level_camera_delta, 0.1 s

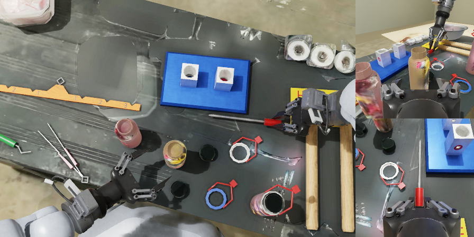R 252 1100 239, -43 90 6, 11 -2 99, 19. L -44 1031 124, 74 42 52, 58 0 -82, 82. Camera 1134, 0 98 22, 100 0 0

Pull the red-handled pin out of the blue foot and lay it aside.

R496508496497500500481 L500500500500500500501
